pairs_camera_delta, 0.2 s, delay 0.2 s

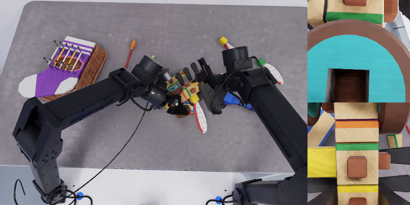R 138 -56 751, -51 0 86, -47 -83 -28, 31. L 89 28 738, 80 45 39, 37 13 -92, 51. Camera 824, 0 -39 -92

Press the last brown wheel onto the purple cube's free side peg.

R: position x=-15 y=+3 z=-9 rotation rx=-0.6 ry=-4.6 rz=-0.6 grip=-15 | L: position x=+11 y=+1 z=+5 rotation rx=+0.5 ry=+2.6 rz=+0.8 grip=-15
